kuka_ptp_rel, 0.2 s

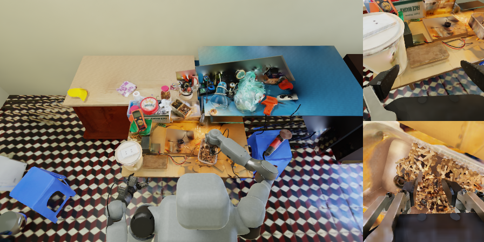R joints -8 58 -38 81 152 35 81, 517 -145 38, 5 2 -100, -98 -17 -5, 45. L joints 119 -73 -70 -134 -25 27 35, 295 324 179, 77 -24 -58, -27 -96 4, 100. Camera -94 49 1421, 54 2 -84, 1 -100 -1

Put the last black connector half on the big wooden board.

R: PTP_REL {A1 0.13, A2 -0.11, A3 0.13, A4 0.18, A5 0.04, A6 -0.02, A7 0.11}
R: GRIP(45.9)
